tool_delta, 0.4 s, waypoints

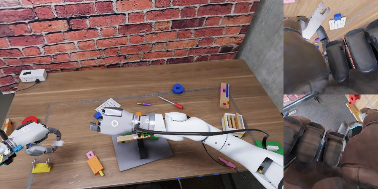R -157 631 387, -53 63 56, 77 64 0, 27, tips -57 -147 230, -54 -182 230, -26 -147 132, -5 -150 127, 11 -158 120. L -335 718 355, 22 96 17, 11 -20 97, 18, tips -70 155 214, -69 181 215, -34 149 119, -14 153 120, 4 157 115. Camera 873, 0 76 65, 100 0 0

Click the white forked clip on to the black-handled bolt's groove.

R496495499502497507499t499501500i500501500m500500500r500500500l500500500 L441533491498483503482m500500500l500500500
